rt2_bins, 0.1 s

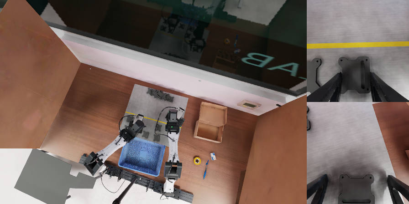R 529 -153 142, 56 -12 -82, -21 -98 0, 85. L 395 99 141, 57 1 -82, 1 -100 0, 39. Camera 228 -86 1475, 25 10 -96, 31 -95 -1

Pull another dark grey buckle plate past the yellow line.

0 128 128 128 128 128 128 22 128 128 128 128 128 128 255
